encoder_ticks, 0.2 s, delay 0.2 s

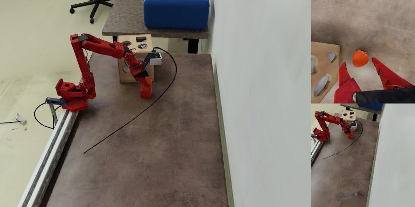R joints -23 -6 36 35 89, 211 94 74, 39 15 -91, 33 -94 -1, 57. Camera 341 -739 728, -8 74 -67, 99 11 -1
1788,1975,2459,2450,3063,57

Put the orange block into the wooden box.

1775,2005,2469,2414,3063,46
